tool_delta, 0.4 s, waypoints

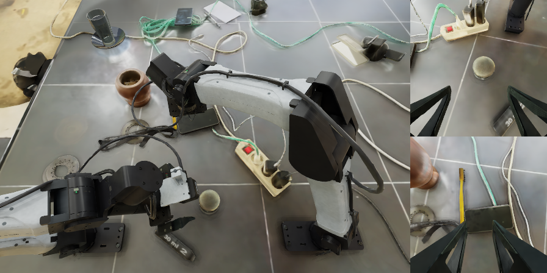R -53 518 393, -6 86 50, 98 -3 17, 45. L -47 521 112, 66 73 17, 26 0 -97, 98. Camera 619, 0 88 48, 100 -1 0

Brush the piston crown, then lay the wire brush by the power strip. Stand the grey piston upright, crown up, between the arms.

R515460515501506503499 L502506502497501504500
